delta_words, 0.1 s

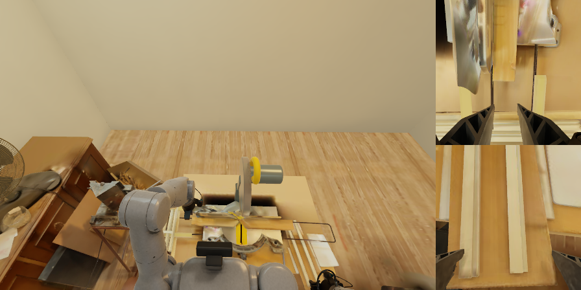R 486 1192 123, -3 91 42, 100 0 7, 78. L -170 1006 407, 0 100 1, -2 1 -100, 20. Camera 1239, -1 75 66, 100 2 0

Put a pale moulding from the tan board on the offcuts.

R right 3 near 1 tipaway 0 L right 0 open 1
